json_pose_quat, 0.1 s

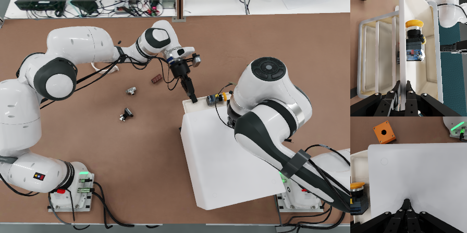R 167 -181 305, -1 -1 -100, -98 -22 1, 0. L 297 -53 230, -85 -40 -33, -33 -8 94, 14. Camera -78 8 1035, 35 2 -94, 0 -100 -2
{"right": {"position": [0.167, -0.181, 0.305], "rotation": [0.007, 0.780, -0.626, 0.000], "gripper": 0.000}, "left": {"position": [0.297, -0.053, 0.230], "rotation": [0.498, 0.674, -0.459, -0.294], "gripper": 0.014}}

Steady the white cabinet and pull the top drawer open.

{"right": {"position": [0.163, -0.183, 0.289], "rotation": [0.001, 0.775, -0.633, -0.002]}, "left": {"position": [0.337, -0.046, 0.225], "rotation": [0.522, 0.676, -0.440, -0.278], "gripper": 0.000}}
